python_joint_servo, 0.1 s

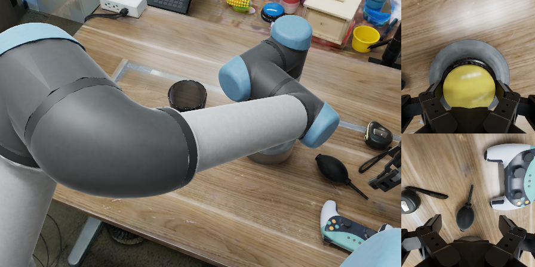R joints -197 -78 109 -122 -75 91, 565 -222 146, 11 24 -97, -95 32 -3, 85. L joints -210 -57 87 -119 -90 -195, 646 30 80, 0 0 -100, 26 97 0, 75. Camera 34 -19 870, 54 20 -81, 35 -94 0
right.servo_j([-3.445, -1.369, 1.902, -2.135, -1.312, 1.593])
right.gripper.move(0.085)
left.servo_j([-3.669, -1.002, 1.517, -2.084, -1.574, -3.406])
left.gripper.move(0.075)

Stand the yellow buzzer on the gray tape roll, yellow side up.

left.servo_j([-3.670, -1.003, 1.522, -2.087, -1.574, -3.407])
left.gripper.move(0.040)
